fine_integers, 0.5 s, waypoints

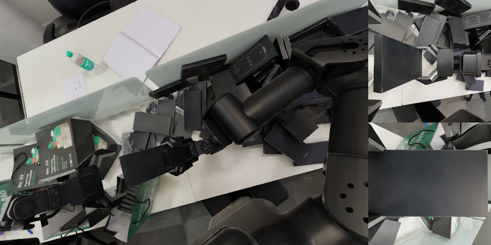R 282 57 291, 29 80 -53, 94 -34 0, 90. L 314 140 429, -14 -44 -89, -94 34 -1, 106. Camera 230 -123 877, 18 9 -98, -61 -77 -18
28159,5679,29132,-19223,-13493,-10663,8985,31446,14020,42887,15700,-22361,3989,10622

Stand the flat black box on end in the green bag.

28170,5698,29124,-19224,-13472,-10668,8292,30651,12770,40278,15687,-22523,3817,8788
